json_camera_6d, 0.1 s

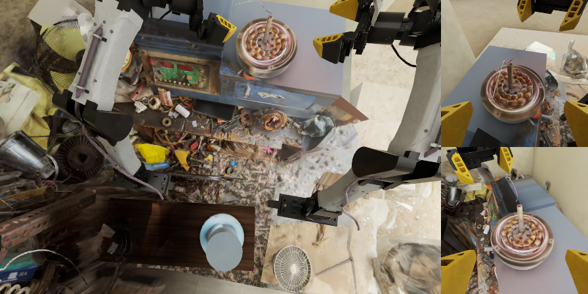R 240 -274 477, -81 -33 48, 47 -86 20, 94. L 19 -313 488, 92 0 40, 10 97 -22, 93. Camera 897, -1 -23 -97
{"right": {"position": [0.240, -0.274, 0.477], "rotation": [-0.344, -0.387, -0.855, 0.469, -0.860, 0.200], "gripper": 0.094}, "left": {"position": [0.019, -0.313, 0.488], "rotation": [0.390, -0.243, -0.888, 0.096, 0.970, -0.223], "gripper": 0.093}}

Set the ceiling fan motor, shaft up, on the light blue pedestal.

{"right": {"position": [0.241, -0.274, 0.482], "rotation": [-0.335, -0.402, -0.852, 0.468, -0.856, 0.221], "gripper": 0.094}, "left": {"position": [0.019, -0.318, 0.497], "rotation": [0.381, -0.265, -0.886, 0.089, 0.964, -0.250], "gripper": 0.094}}
